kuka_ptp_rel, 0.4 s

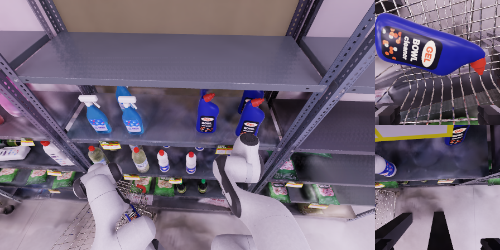R joints -1 -39 1 -158 1 121 46, 334 -227 318, 4 0 -100, -2 -100 0, 78. L joints 37 80 3 -100 -104 150 31, 323 482 -300, 37 -29 -89, 44 89 -11, 73. Camera -82 -20 1149, 64 4 -76, 5 -100 0

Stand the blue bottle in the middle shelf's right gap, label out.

R: GRIP(78.0)
L: PTP_REL {A1 -0.05, A2 0.13, A3 0.07, A4 0.15, A5 0.08, A6 -0.05, A7 -0.15}
L: GRIP(73.9)
